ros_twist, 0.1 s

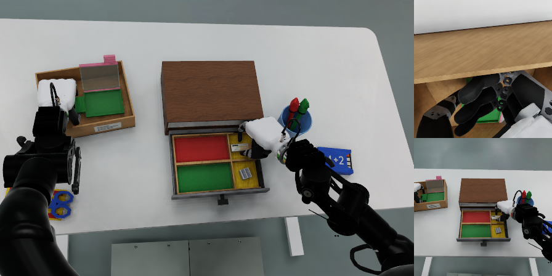R 438 -44 39, -5 60 -80, 100 10 1, 26, tips -45 123 183, -47 170 203, -49 123 148, -68 130 138, -87 137 128. L 550 368 23, 18 -35 -92, 98 17 13, 46, tips 36 105 189, 38 186 200, 43 125 148, 65 130 140, 85 134 133. Camera 136 203 911, 34 -17 -92, -4 -99 17

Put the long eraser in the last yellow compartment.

right_twist: {linear: {x: 0.000, y: 0.000, z: 0.000}, angular: {x: 0.00, y: 0.00, z: 0.00}}
right_gripper: {position: 0.032}
right_thumb: {thumb_x: 0.000, thumb_y: 0.000, thumb_z: 0.000}
right_index: {index_x: 0.000, index_y: 0.000, index_z: 0.000}
right_middle: {middle_x: 0.000, middle_y: 0.000, middle_z: 0.000}
right_ring: {ring_x: 0.000, ring_y: 0.000, ring_z: 0.000}
right_little: {little_x: 0.000, little_y: 0.000, little_z: 0.000}
left_twist: {linear: {x: -0.001, y: 0.004, z: 0.000}, angular: {x: -0.01, y: 0.02, z: -0.01}}
left_gripper: {position: 0.054}
left_thumb: {thumb_x: 0.000, thumb_y: 0.000, thumb_z: 0.000}
left_index: {index_x: 0.000, index_y: 0.000, index_z: 0.000}
left_middle: {middle_x: 0.000, middle_y: 0.000, middle_z: 0.000}
left_ring: {ring_x: 0.000, ring_y: 0.000, ring_z: 0.000}
left_little: {little_x: 0.000, little_y: 0.000, little_z: 0.000}
